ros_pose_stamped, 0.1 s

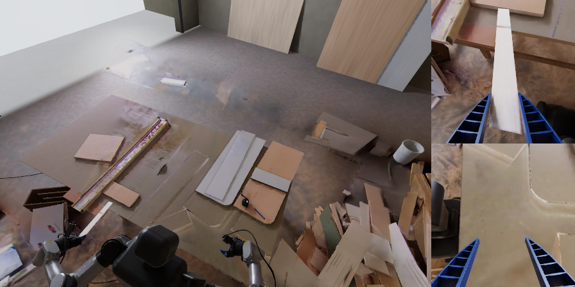R 350 -230 117, 6 64 -77, 100 -9 1, 72. L -29 653 164, 59 17 -79, 27 -96 0, 40. Camera -96 -379 1641, 61 30 -74, 44 -90 0
right_pose: {position: {x: 0.3498, y: -0.2305, z: 0.1171}, orientation: {x: -0.692, y: -0.636, z: -0.254, w: 0.229}}
right_gripper: {position: 0.0716}
left_pose: {position: {x: -0.0288, y: 0.6533, z: 0.1641}, orientation: {x: -0.937, y: -0.127, z: -0.323, w: 0.045}}
left_gripper: {position: 0.0403}

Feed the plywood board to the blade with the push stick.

right_pose: {position: {x: 0.3498, y: -0.2304, z: 0.1170}, orientation: {x: -0.692, y: -0.635, z: -0.254, w: 0.229}}
right_gripper: {position: 0.0713}
left_pose: {position: {x: -0.0269, y: 0.6574, z: 0.1522}, orientation: {x: -0.937, y: -0.126, z: -0.323, w: 0.043}}
left_gripper: {position: 0.0000}
